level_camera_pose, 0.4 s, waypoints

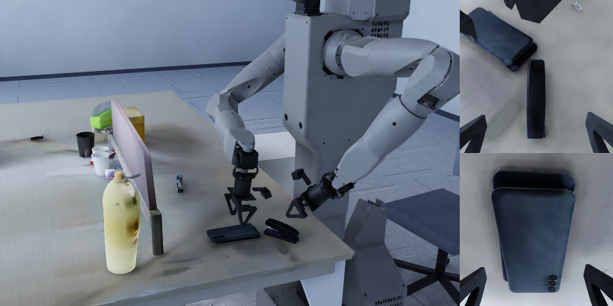R 28 816 1600, -11 99 -4, 33 0 -94, 89. L 215 767 1564, -61 68 42, 57 0 82, 89. Camera 887, 0 34 94, 100 0 0
R507704650489599496533500406089 L554692641439568542557500582089

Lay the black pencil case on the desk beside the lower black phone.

R506705650488599496532500405090 L553691641439567542557500582090
